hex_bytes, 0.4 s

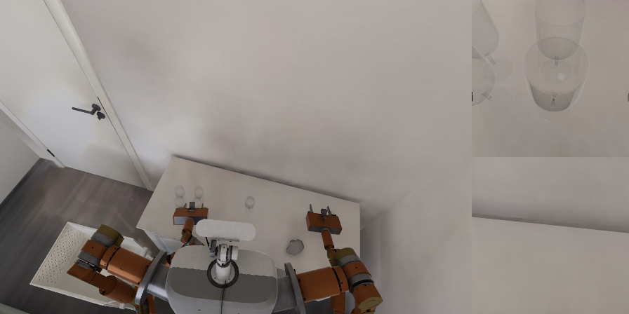R 479 1287 545, 9 37 93, 99 3 -11, 84. L -181 1249 534, -1 64 77, 100 0 1, 77. Camera 1416, 2 83 56, 100 -3 0

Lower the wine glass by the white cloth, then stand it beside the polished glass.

80080080080080080000076F84B94C7F67FD7F7196
